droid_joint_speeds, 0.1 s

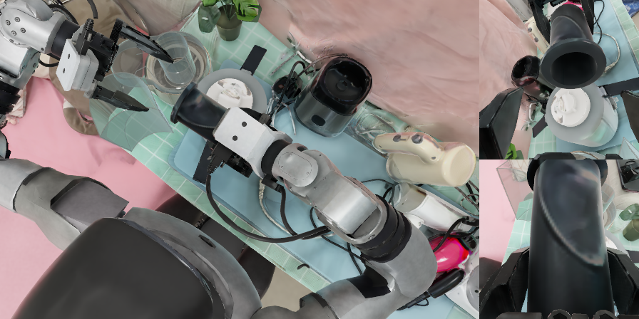R joints -80 -41 35 -31 83 67 8, 200 77 267, 4 81 -59, 99 6 15, 53. L joints 32 84 48 -5 -61 -27 -84, 188 192 301, 24 -87 -43, -83 4 -55, 79. Camera 100 -26 765, 15 11 -98, 59 -81 0

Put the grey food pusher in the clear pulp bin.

[0.02, -0.01, 0.00, -0.01, -0.03, 0.00, 0.00, 0.50, 0.00, 0.00, 0.00, 0.00, 0.00, 0.00, 0.00, 0.00]
